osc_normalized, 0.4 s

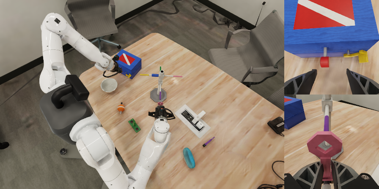R 433 -124 157, 57 65 -50, 75 -66 0, 12. L 397 321 138, 47 23 -85, 30 -95 -9, 44. Camera 44 -447 1146, 31 41 -86, 79 -61 0

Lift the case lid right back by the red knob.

[0.000, 0.000, 0.000, 0.000, 0.000, 0.000, 1.00, -0.024, 0.058, 0.027, -0.091, -0.011, 0.000, -0.09]
